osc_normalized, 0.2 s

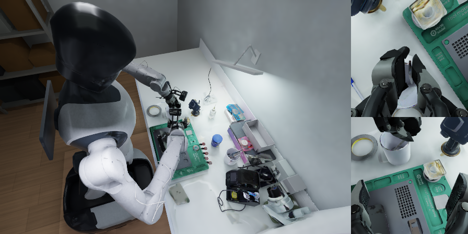R 365 81 183, 27 86 -42, 95 -30 0, 105. L 403 210 121, 42 -29 -86, -57 -82 0, 3. Camera 173 -505 1085, 17 55 -82, 96 -28 1

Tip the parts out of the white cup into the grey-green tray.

[0.000, 0.000, 0.000, 0.000, 0.000, 0.000, -0.75, 0.002, 0.006, -0.032, 0.000, 0.000, 0.000, 1.00]
